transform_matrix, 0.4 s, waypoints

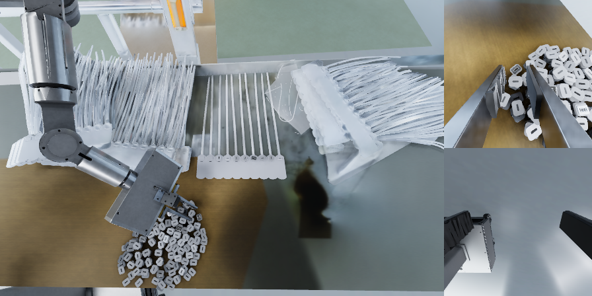R 416 -525 110, 1 0 -100, 0 -100 0, 96. L 491 86 39, 49 -47 -73, -65 -76 5, 22. Camera 555 -1 556, 13 40 -91, 94 -33 -1
right matrix: 1.000 0.003 0.013 0.416 0.003 -1.000 0.003 -0.525 0.013 -0.003 -1.000 0.110; gripper: 0.096
left matrix: 0.577 -0.650 0.494 0.491 -0.451 -0.758 -0.470 0.086 0.681 0.048 -0.731 0.039; gripper: 0.022

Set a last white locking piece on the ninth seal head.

left matrix: 0.579 -0.649 0.494 0.491 -0.449 -0.760 -0.470 0.086 0.680 0.051 -0.731 0.027
